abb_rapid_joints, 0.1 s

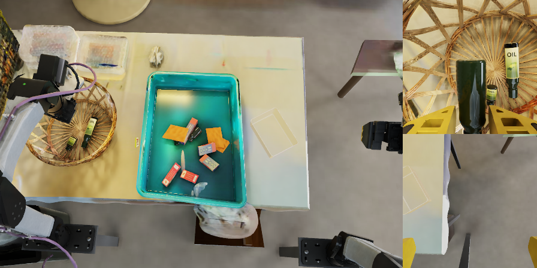R joints -12 77 97 -84 -7 -12, 274 -438 312, 44 3 -90, 3 -100 -2, 93. L joints -6 96 81 -64 -11 16, 346 400 157, 21 18 -96, -32 -92 -24, 23. Camera -7 -13 1116, 30 2 -95, 6 -100 0
T_ROB_R: MoveAbsJ [-11.9,77.4,97.0,-83.9,-6.9,-11.9], vmax, fine, tool0;
T_ROB_R: g_MoveTo 93.0;
T_ROB_L: MoveAbsJ [-5.6,95.9,80.8,-63.6,-11.3,15.9], vmax, fine, tool0;
T_ROB_L: g_MoveTo 22.9;

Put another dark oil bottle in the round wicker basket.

T_ROB_L: MoveAbsJ [0.6,94.6,76.7,-53.9,-5.3,30.1], vmax, fine, tool0;
T_ROB_L: g_MoveTo 19.7;
